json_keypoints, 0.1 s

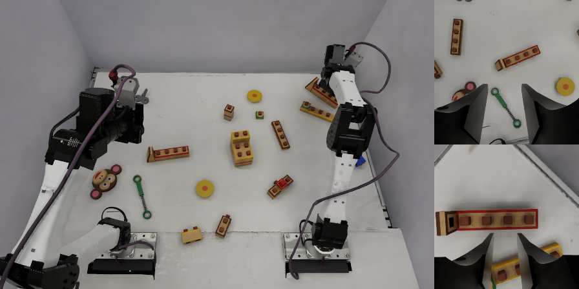R 587 -442 80, 47 -50 -72, -73 -68 0, 29. L 264 248 297, 75 -16 -64, -22 -98 -1, 46. Camera -167 21 965, 49 -1 -87, 0 -100 1
{"right": {"points": [530.7, -382.1, 167.3, 605.6, -425.4, 80.4, 569.4, -459.1, 80.2]}, "left": {"points": [174.0, 267.4, 374.0, 256.9, 215.8, 297.0, 271.4, 279.8, 297.6]}}

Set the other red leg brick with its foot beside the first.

{"right": {"points": [531.2, -383.2, 170.9, 605.8, -428.5, 84.9, 569.7, -461.8, 85.1]}, "left": {"points": [174.0, 267.4, 373.9, 257.0, 216.1, 296.9, 271.3, 279.5, 297.5]}}
